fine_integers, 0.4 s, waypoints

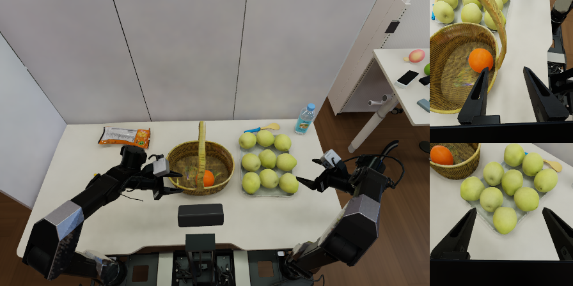R 262 -366 189, 64 56 -53, 66 -75 1, 96. L 225 73 191, 14 -85 -50, -99 -16 0, 51. Camera -137 -23 941, 57 -3 -82, -4 -100 1
26161,-36594,18866,-23196,-8884,-12952,9615,22463,7251,19140,17283,-14758,9989,5125

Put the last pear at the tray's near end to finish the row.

done
